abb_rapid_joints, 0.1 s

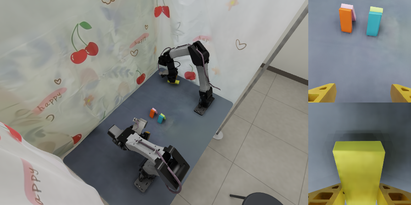R joints -4 114 80 -70 6 -24, 304 -343 36, -25 -8 -96, 36 -93 -2, 29. L joints 2 57 35 -58 52 77, 162 186 124, 14 -78 -61, -98 -18 1, 54. Camera -150 456 919, 39 -47 -79, -77 -64 0
T_ROB_R: MoveAbsJ [-3.5,114.1,80.0,-70.3,5.8,-23.7], vmax, fine, tool0;
T_ROB_R: g_MoveTo 28.9;
T_ROB_L: MoveAbsJ [1.7,57.0,34.5,-57.8,51.6,77.0], vmax, fine, tool0;
T_ROB_L: g_MoveTo 53.8;

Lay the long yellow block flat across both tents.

T_ROB_R: MoveAbsJ [6.9,108.1,79.5,-73.4,2.1,-8.4], vmax, fine, tool0;
T_ROB_R: g_MoveTo 22.2;
T_ROB_L: g_MoveTo 53.9;
